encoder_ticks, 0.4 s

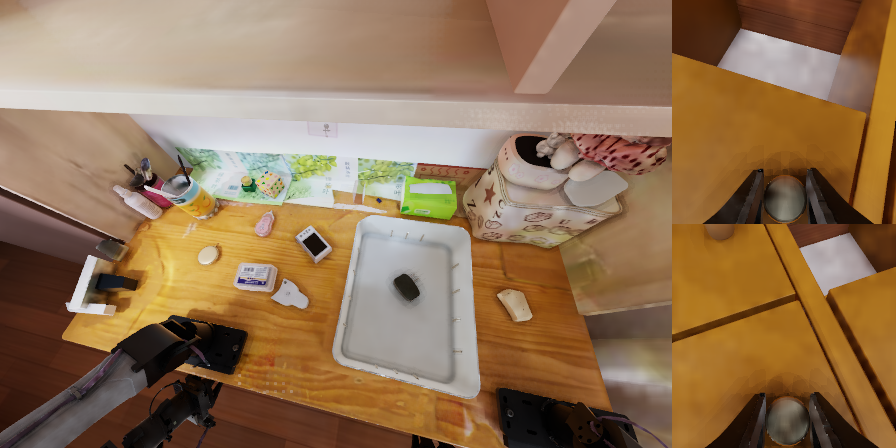R joints 141 140 50 -30 39 -20, -75 -153 71, 69 24 -68, 1 94 35, 22. L joints 165 140 41 -35 -6 -25, -75 354 70, 65 -27 -71, 0 94 -35, 22. Camera 52 5 744, 46 17 -87, 19 -98 -9
3651,3638,2619,1712,2488,1823,22,3925,3641,2512,1651,1985,1768,22

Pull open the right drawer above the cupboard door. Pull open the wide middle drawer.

3731,3707,2815,1456,2437,1933,0,3971,3677,2702,1442,1955,1809,0
